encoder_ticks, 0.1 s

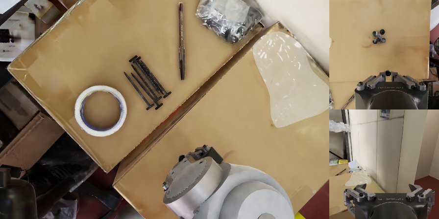R joints -105 57 71 134 42 -33 -22, 420 -342 180, 93 26 -28, 27 -96 1, 102. L joints 129 67 -83 -89 -31 8 70, 484 74 116, 0 0 -100, -68 73 0, 14. Camera 593 151 720, -3 -7 -100, 2 -100 7
853,2700,2856,3568,2527,1669,1792,102,3511,2810,1101,1033,1694,2138,2841,14

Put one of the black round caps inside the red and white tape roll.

853,2700,2856,3568,2527,1669,1792,102,3510,2783,1136,1054,1705,2088,2833,0
